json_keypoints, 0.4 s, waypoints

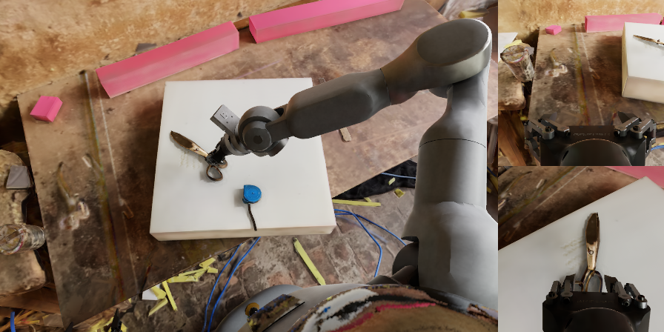R 526 -107 151, 48 23 -85, 43 -90 0, 48. L 297 328 150, 78 -25 -58, -28 -96 3, 102. Camera 96 33 946, 38 -24 -89, -53 -85 0
{"right": {"points": [469.4, -134.6, 253.3, 511.7, -76.0, 151.5, 541.2, -137.7, 151.2]}, "left": {"points": [203.8, 357.2, 219.4, 279.7, 269.2, 151.6, 314.2, 386.0, 148.1]}}

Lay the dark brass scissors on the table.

{"right": {"points": [499.7, -124.1, 201.6, 542.0, -65.9, 99.7, 571.5, -127.7, 99.5]}}
